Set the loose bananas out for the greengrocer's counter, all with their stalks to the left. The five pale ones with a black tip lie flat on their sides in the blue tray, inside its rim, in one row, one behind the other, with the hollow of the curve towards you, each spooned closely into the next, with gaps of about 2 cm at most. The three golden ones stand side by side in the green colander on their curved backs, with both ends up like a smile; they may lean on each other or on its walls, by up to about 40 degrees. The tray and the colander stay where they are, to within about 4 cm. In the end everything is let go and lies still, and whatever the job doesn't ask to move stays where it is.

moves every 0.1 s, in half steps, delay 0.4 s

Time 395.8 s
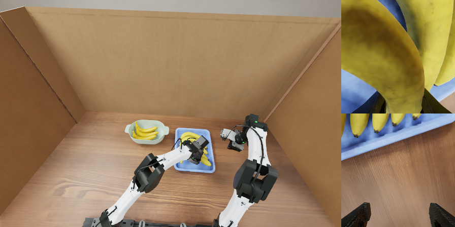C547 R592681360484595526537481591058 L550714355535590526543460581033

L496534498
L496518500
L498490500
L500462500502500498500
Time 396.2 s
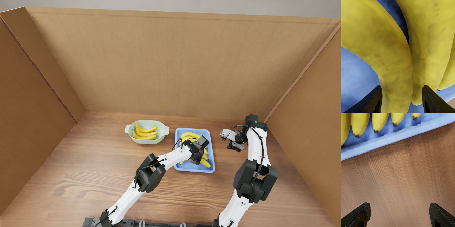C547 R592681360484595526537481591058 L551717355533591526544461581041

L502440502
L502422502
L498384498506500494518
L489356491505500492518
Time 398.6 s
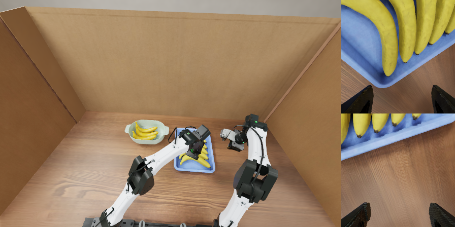C547 R592681360484595526537481591058 L544687351532591526544461581058

hold
hold
hold
hold
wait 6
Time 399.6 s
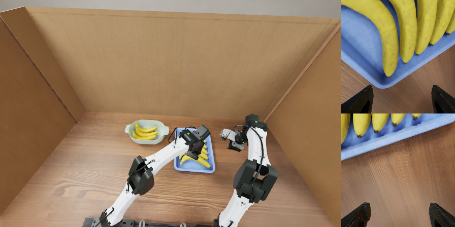C547 R592681360484595526537481591058 L544687351532591526544461581058

done
